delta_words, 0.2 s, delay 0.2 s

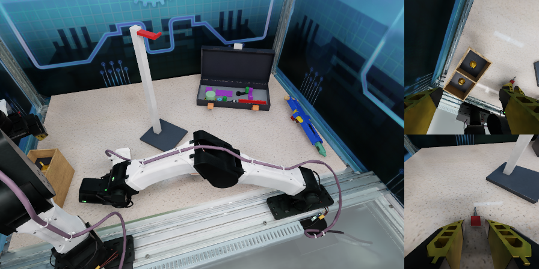R -251 663 426, -19 54 82, 97 1 23, 36. L -476 466 373, -16 97 20, 80 0 60, 93. Camera 694, 0 75 66, 100 0 0

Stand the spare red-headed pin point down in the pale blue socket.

R left 2 down 14 away 9 tipright 1 close 1 L right 0 tipaway 0
